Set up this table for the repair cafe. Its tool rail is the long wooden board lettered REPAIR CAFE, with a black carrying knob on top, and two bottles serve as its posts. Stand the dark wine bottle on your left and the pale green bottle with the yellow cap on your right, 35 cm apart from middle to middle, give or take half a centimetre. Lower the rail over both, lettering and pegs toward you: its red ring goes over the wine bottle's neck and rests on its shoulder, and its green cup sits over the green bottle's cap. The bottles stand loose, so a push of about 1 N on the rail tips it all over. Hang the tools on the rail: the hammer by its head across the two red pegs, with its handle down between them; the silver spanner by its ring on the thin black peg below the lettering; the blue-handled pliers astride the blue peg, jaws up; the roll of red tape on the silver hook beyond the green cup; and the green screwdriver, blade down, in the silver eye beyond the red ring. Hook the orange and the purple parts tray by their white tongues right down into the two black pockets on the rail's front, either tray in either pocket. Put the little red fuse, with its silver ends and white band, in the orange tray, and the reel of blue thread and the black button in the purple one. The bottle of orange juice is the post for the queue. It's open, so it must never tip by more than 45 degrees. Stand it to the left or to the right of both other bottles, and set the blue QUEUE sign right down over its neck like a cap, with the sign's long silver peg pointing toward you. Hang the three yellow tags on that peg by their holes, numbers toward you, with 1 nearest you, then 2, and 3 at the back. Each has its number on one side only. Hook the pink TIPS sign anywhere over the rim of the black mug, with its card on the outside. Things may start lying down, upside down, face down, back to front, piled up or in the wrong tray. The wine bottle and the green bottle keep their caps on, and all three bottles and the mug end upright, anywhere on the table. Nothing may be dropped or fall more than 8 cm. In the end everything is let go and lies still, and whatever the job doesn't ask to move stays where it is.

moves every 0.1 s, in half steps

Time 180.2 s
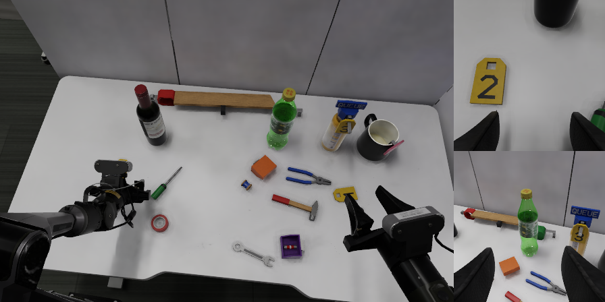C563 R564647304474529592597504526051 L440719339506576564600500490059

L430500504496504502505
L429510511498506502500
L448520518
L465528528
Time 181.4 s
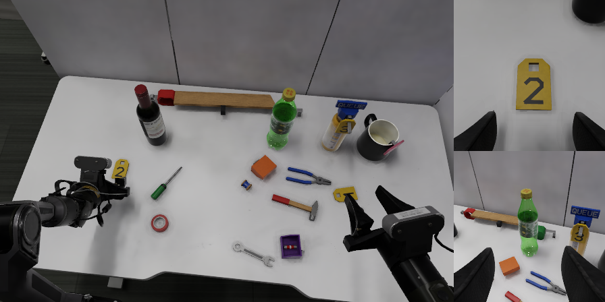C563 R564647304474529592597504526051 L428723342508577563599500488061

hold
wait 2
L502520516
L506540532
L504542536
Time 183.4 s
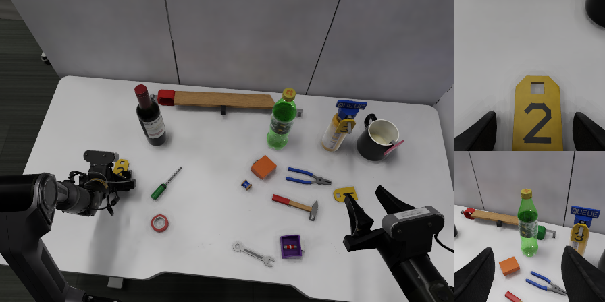C563 R564647304474529592597504526051 L428732352507576565599500488055

L503506494496500500465
L501504494496500498478
L499502494496500498490
L499502492496500498490
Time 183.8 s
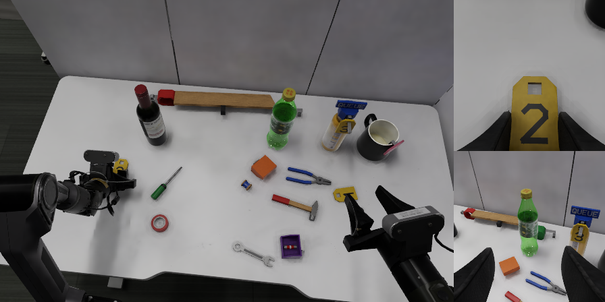C563 R564647304474529592597504526051 L428732352508576565599500488037

L499504492496500500490
L499482492
L499462492
L497440492
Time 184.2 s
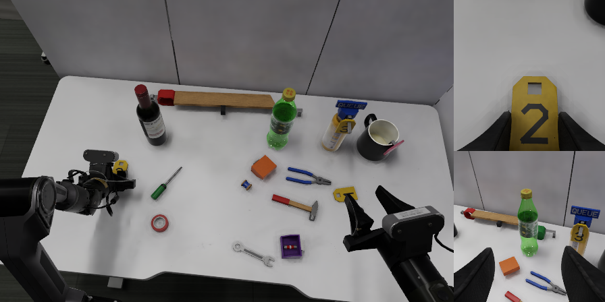C563 R564647304474529592597504526051 L428730350507578562599500488037

L498422498
L498438502
L497460506
L497476506
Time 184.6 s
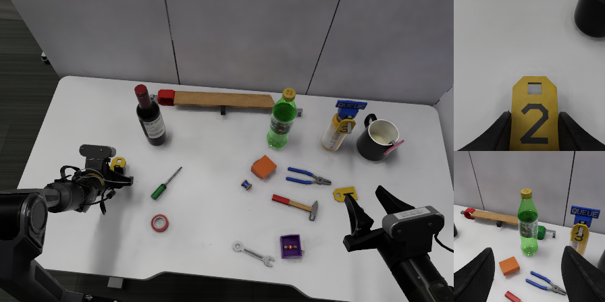C563 R564647304474529592597504526051 L429724349508579561599500488037

L495480509
L495480509506500499490
L497480508506500499490
L497484508
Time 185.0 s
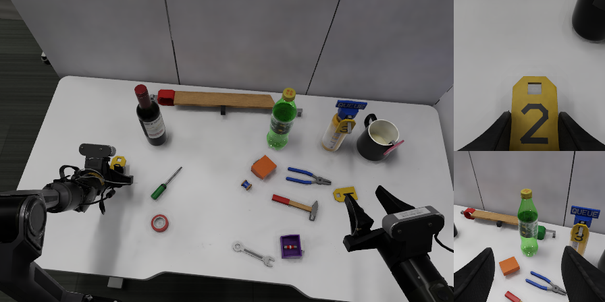C563 R564647304474529592597504526051 L429723350508578562599500487037

L497490506
L496494502
L496498500
hold
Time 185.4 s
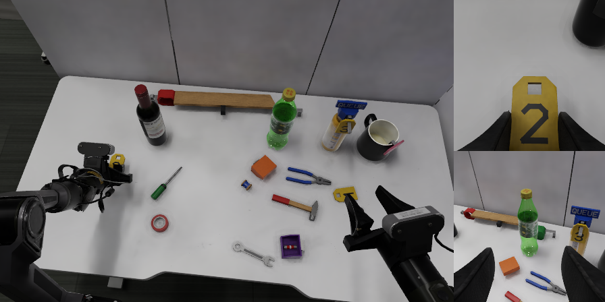C563 R564647304474529592597504526051 L429722351508577563599500487037

hold
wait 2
R499496490499494494500 L517472490506516503490
R500490480499488488500 L534442480515534504490
R477500473497472474519 L568434460519552506490
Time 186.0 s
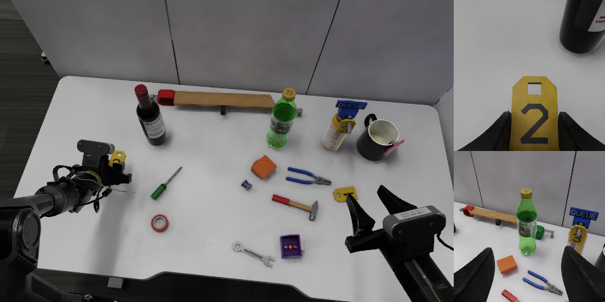C563 R564646304473530591596499529056 L431715350513574566597503477037

R450510466496456464519 L595442440521562508490
R420528471497446458509 L616454429523564507490
R405540481496442454500 L626460426525564505490
R392558493496444452500 L628466426525564505490
